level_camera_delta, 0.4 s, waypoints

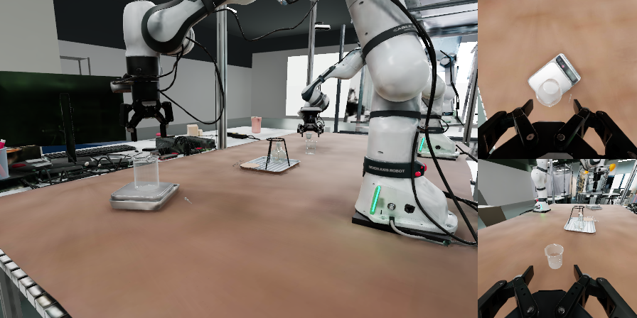R 410 220 1646, -17 47 -86, -98 2 21, 87. L -255 122 824, 0 100 5, 69 -4 73, 88. Camera 310, 0 21 98, 100 0 0

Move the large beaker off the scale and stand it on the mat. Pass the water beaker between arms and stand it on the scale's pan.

R494515497500499502500 L489514490494498499499
